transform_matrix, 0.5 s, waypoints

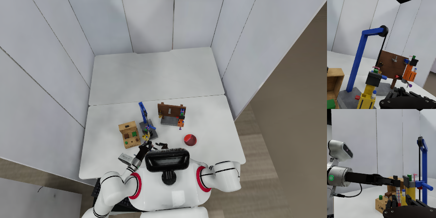R 271 56 163, 53 85 0, 85 -53 0, 26. L 293 97 190, 82 -56 -13, -50 -81 31, 9. Camera -112 20 1326, 49 -3 -87, -10 -100 -2
right matrix: 0.001 0.846 0.533 0.271 0.002 -0.533 0.846 0.056 1.000 0.000 -0.002 0.163; gripper: 0.026
left matrix: 0.282 -0.502 0.818 0.293 0.187 -0.807 -0.560 0.097 0.941 0.310 -0.134 0.190; gripper: 0.009

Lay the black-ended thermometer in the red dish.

right matrix: -0.001 0.845 0.534 0.278 0.003 -0.534 0.845 0.065 1.000 0.002 -0.003 0.163
left matrix: 0.282 -0.502 0.818 0.293 0.186 -0.807 -0.560 0.097 0.941 0.310 -0.134 0.190; gripper: 0.000
